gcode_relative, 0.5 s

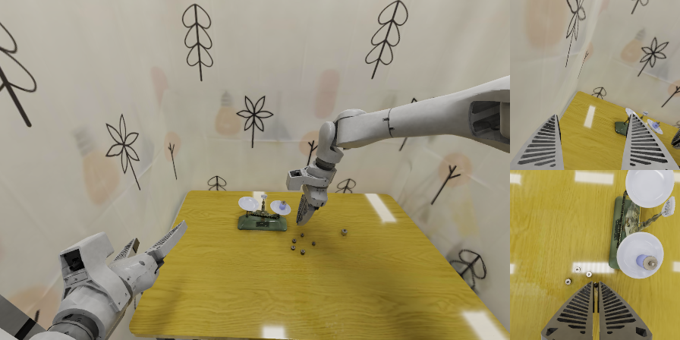R 405 -139 88, -1 18 -98, 100 6 1, 7. L 222 257 241, 94 0 -34, 12 -94 33, 119. Base. Camera -117 25 643, 84 0 -54, 0 -100 0

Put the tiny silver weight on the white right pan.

T1 G91 G1 X32.0 Y43.8 Z23.8 A3.9 B-1.5 C7.0 S3.7
T2 G91 G1 X0.0 Y0.0 Z0.0 A0.0 B0.0 C0.0 S119.0
